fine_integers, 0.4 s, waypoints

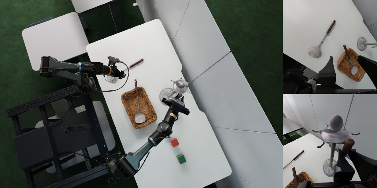R 530 -59 352, 72 56 -40, 62 -79 0, 24. L 253 252 229, 42 -1 -91, 62 -73 30, 76. Camera 274 -96 1248, 6 15 -99, 93 -38 0
53007,-5931,35220,-22364,-7737,-14705,2400,25280,25166,22858,27077,10772,5950,7632

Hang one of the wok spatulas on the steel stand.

55834,-5994,34730,-18336,-10995,-13105,2276,31974,18138,17094,25186,17567,2331,6636
